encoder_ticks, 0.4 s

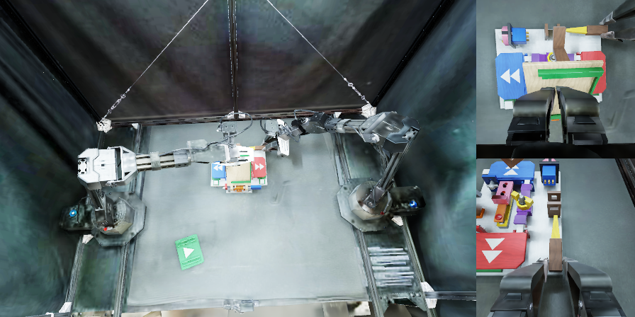R joints -51 13 34 77 33 -112, 256 -107 44, 2 70 -71, 100 -4 0, 16. L joints 12 18 -5 21 66 -84, 157 13 144, 37 -15 -92, -7 -99 13, 0. Camera -269 8 1036, 44 -1 -90, -5 -100 -2
1472,2200,2435,2923,2421,777,16,2184,2257,1996,2290,2794,1097,0

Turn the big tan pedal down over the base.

1472,2200,2435,2923,2421,777,0,2191,2261,2002,2289,2784,1100,0
